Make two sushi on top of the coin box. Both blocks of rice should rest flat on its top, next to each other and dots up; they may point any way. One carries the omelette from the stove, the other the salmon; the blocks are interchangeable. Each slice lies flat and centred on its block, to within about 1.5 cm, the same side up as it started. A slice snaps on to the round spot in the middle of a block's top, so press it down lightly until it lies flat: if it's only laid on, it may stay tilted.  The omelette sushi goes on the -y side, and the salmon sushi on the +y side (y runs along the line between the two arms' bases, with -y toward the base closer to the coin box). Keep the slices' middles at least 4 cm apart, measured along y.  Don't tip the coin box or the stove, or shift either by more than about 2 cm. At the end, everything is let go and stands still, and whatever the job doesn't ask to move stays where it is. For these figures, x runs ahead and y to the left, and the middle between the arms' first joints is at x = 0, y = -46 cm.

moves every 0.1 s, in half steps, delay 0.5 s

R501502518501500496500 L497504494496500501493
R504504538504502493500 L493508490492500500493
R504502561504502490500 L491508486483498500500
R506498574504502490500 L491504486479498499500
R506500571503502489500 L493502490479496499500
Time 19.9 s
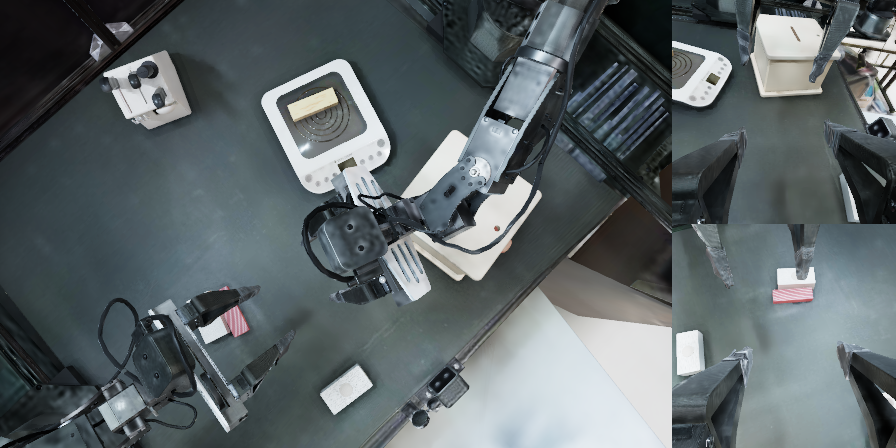C582 R490632256430562464455500589063 L478634245577536553562480424063

R506500574503502489500 L494498494482496499500
R507502575503502489500 L493496499482494499500
R509502579503502489500 L494494500480492500500
R509504579503502489500 L493492501482492501500
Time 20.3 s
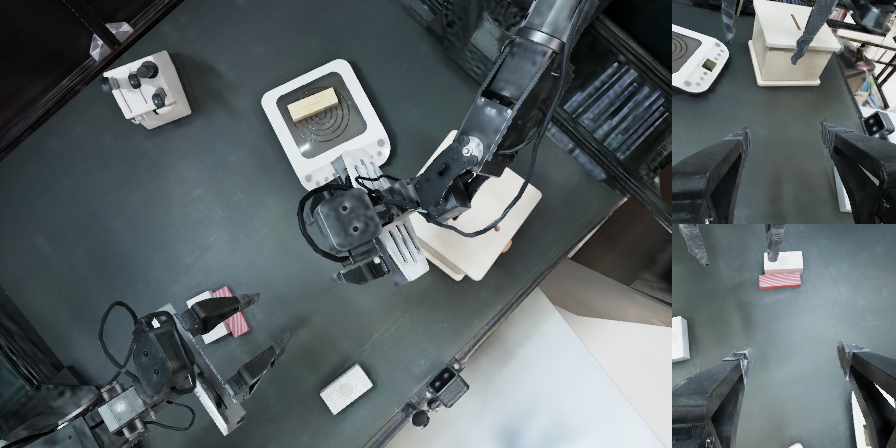C582 R491635264433567468456499590063 L477637242576541550563474427056

R509504579503502489500 L493490501482490501500
R509506579503502489500 L496490501483490500500
R509508579501502487500 L496492501482488501500
R509508579501504487500 L497490500482488501500
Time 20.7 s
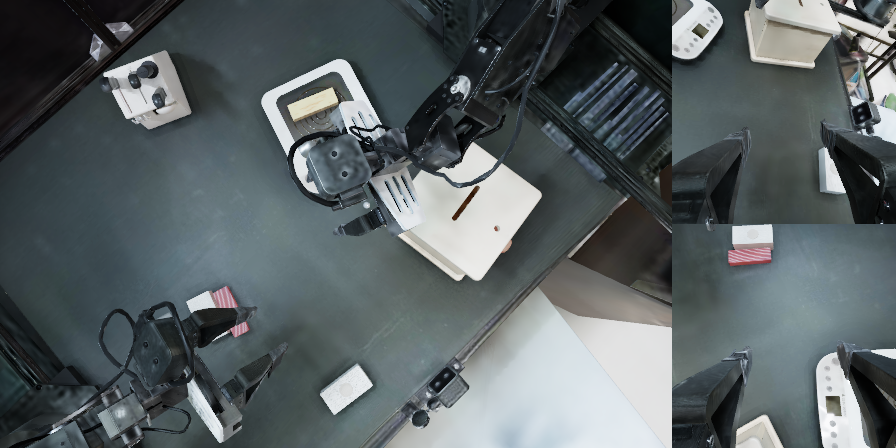C582 R492636278437573471457498590063 L476640239575549545565463433056

R509508579503504489500 L497490500482488501500
R509510579504504487500 L497490500483488503500
R507512578504504487500 L497492497484488504500
R509514576503504486500 L499492499486488506500
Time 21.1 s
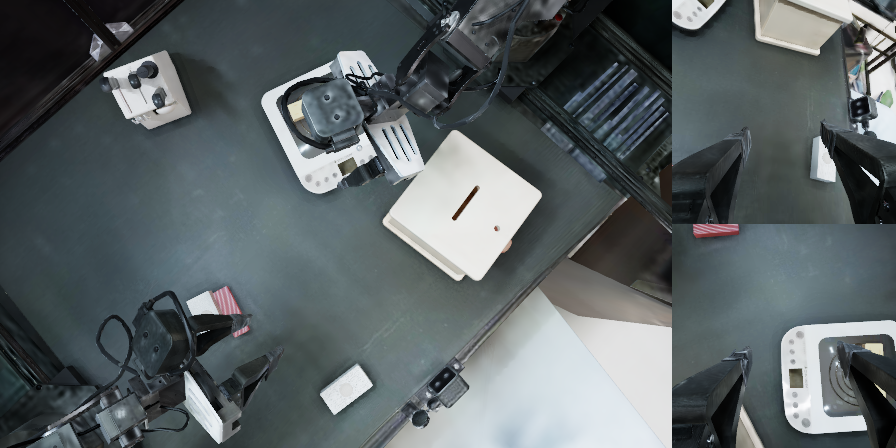C582 R493637292443578474457498590063 L474642237571557541569457442056

R507522572503504486500 L499494496486486509500
R504530572504504484500 L497496494484486510500
R503526551501504487500 L499496496489490509500
R499534533503504486500 L499498496487486510500
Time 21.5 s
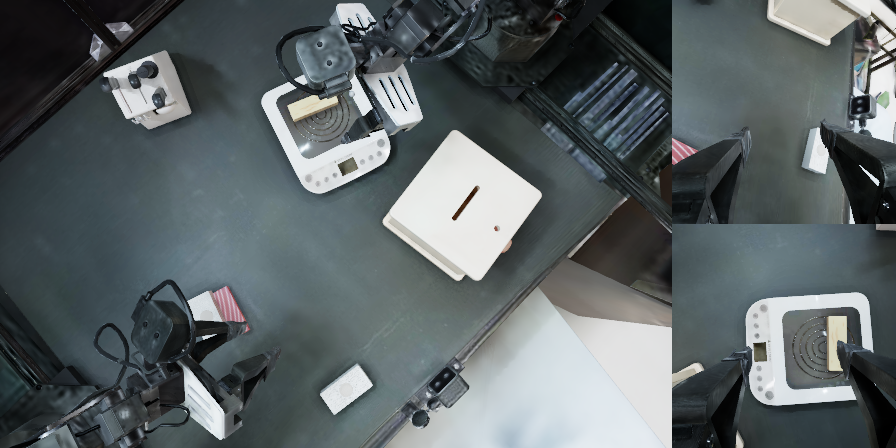C582 R495639309449583478458498591063 L472643236565566538576451457056

R496544518504502484500 L497500494484482513500
R494546509506500486500 L497504492484480516500
R493540501504502490500 L496504490486478517500
R494524497 L493504493489476520500
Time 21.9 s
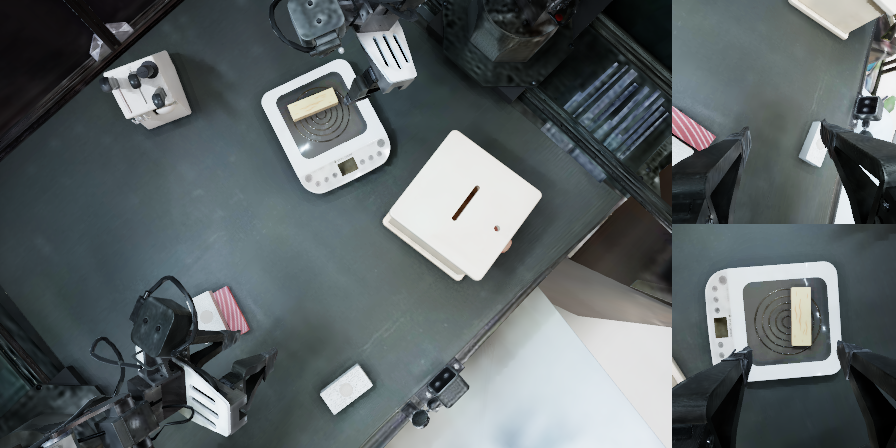C582 R496642321455587482460498591063 L471644234558573536581451468056

R496512496 L494504494490476521500
R500506494 L494504494494474523500
R500504494 L494506494497474523500
R499504496 L496506496503474523500
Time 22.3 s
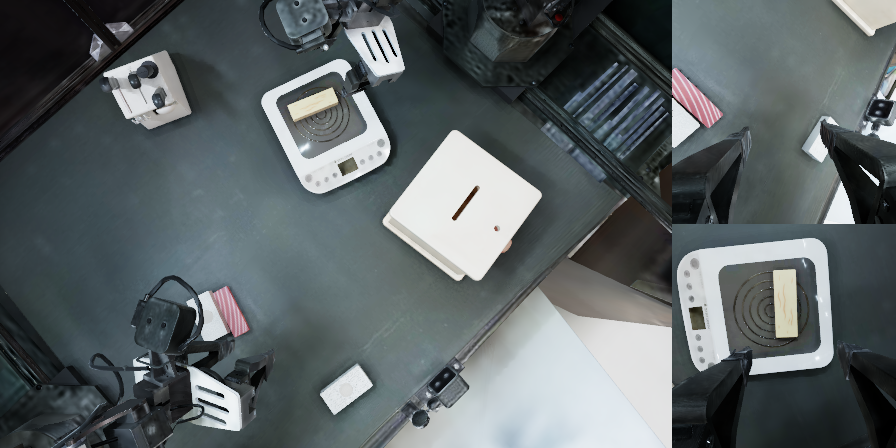C582 R495649325462591485461499592063 L469647231545583533589457486056

R499504496 L494506497504474524500
R500504494 L494506500507474524500
R500504494 L493508501510474524500
R500504494 L493508501514474523500
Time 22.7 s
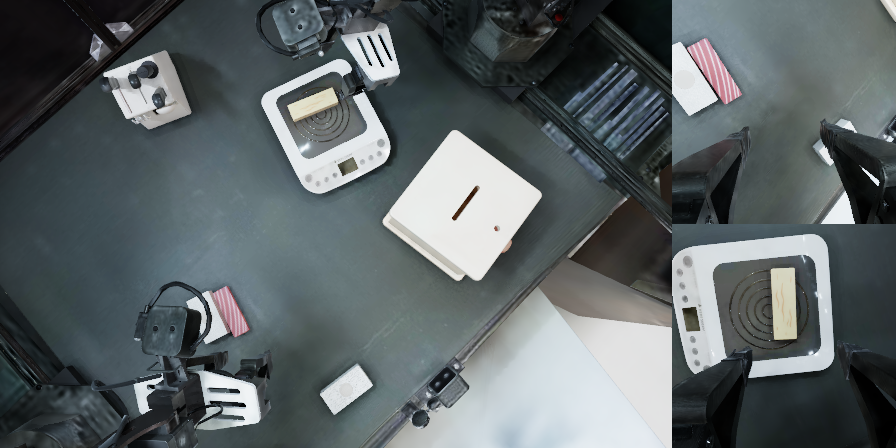C582 R495650325463592486461499592063 L466650229526590534595471505056

R500504494 L494508503517474523500
R499502496 L496508504520476523500
R500504494 L497508508521476521500
R500504494 L500502508516486513500
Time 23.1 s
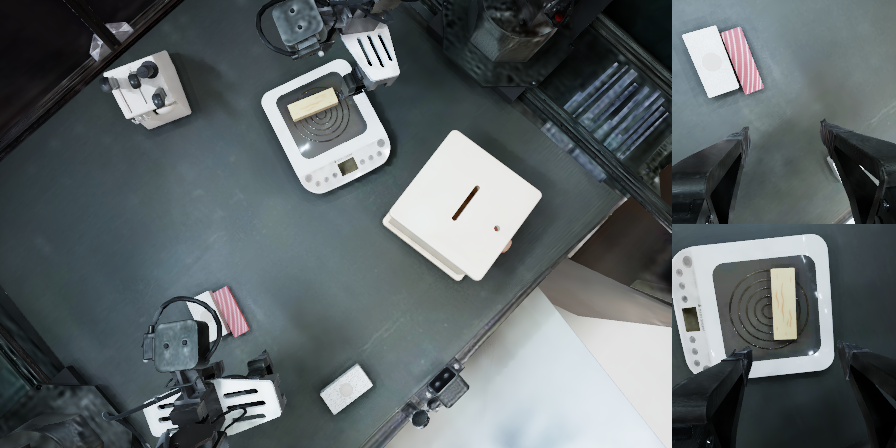C582 R495650325463592486461499592063 L465653228508592538597483520056

R500504494 L500500508514488511500
R500504494 L500500511518486513500
R500504494 L500500511518484513500
R500502494 L501500510513490510500
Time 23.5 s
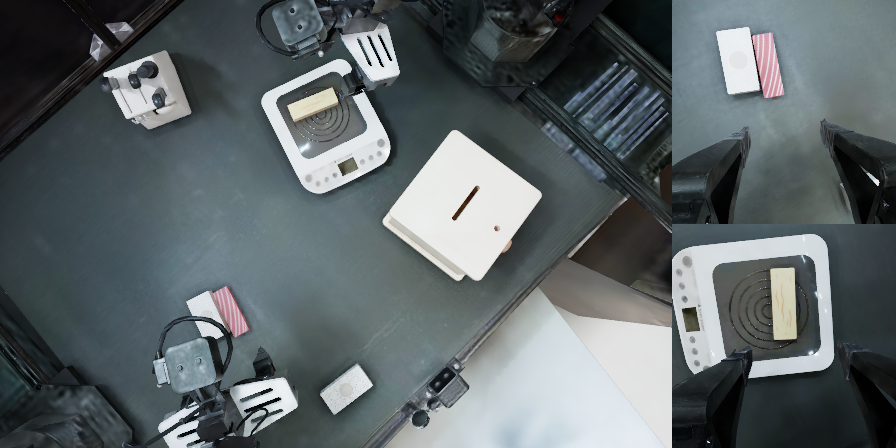C582 R495650325463592486461499592063 L462656227488588546594495535056

L501502510510492507500
L501502510507494504500
L501496507506496503500
L503490506
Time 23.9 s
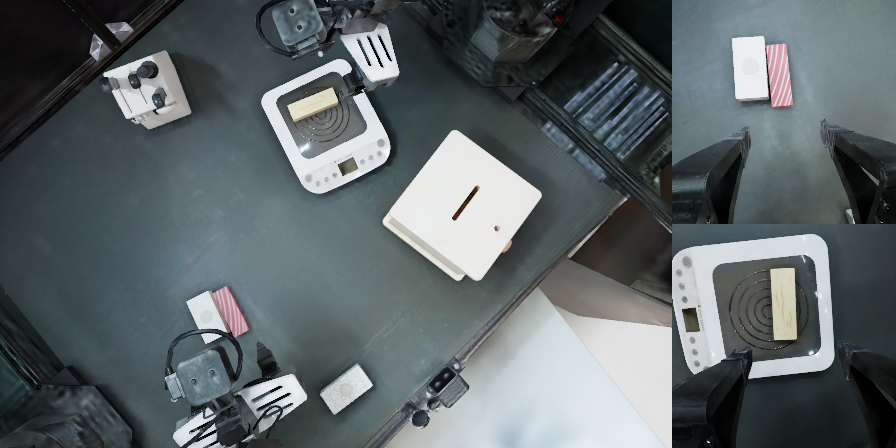C582 R495650325463592486461499592063 L462659228476582552590499543056

L503488506
L504488504
L504490504
L504490504
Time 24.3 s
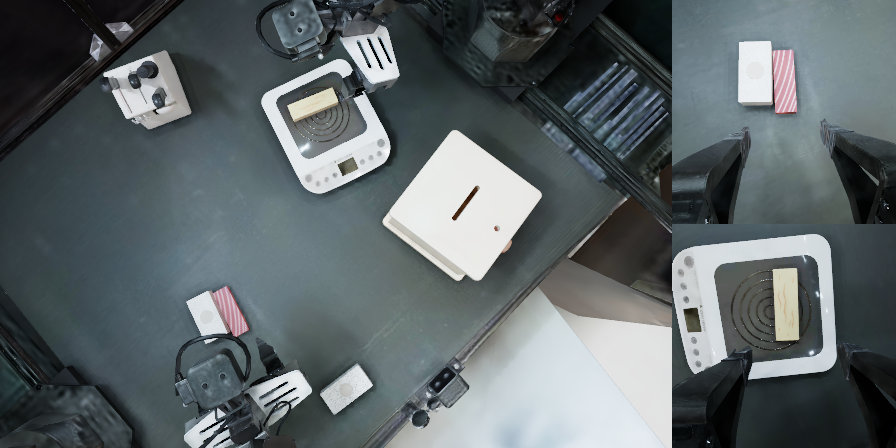C582 R495651325463592485461499592063 L461661229469578554588502547056

L504490504
L504490504
L504488504
L504490504
L504490504
L504488504
L504488504
R489512494 L501502507
R477524489 L500516511501502499500
R466538480 L496534516
R459546476 L486548520
R462544479 L482546524503500500500
R467542482 L480542526
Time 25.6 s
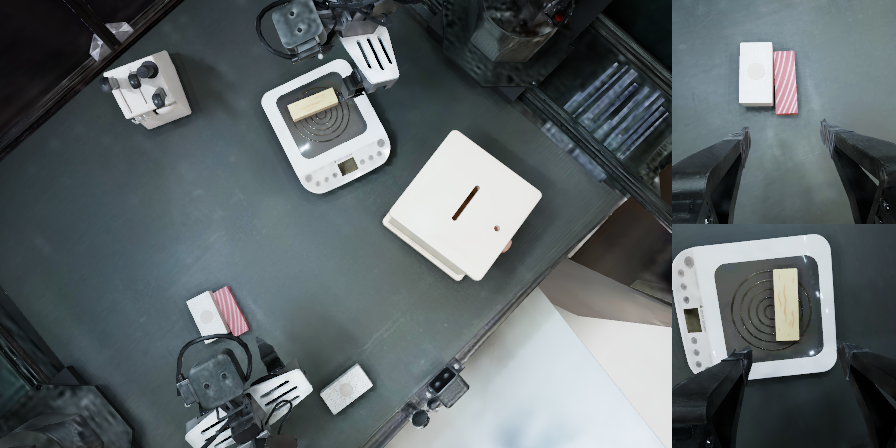C582 R495651324463592485461499592063 L461661229468578555588502548056

R477534489 L482526527
R484526490 L480514528
R491518494 L479504533
R496516499 L477500537
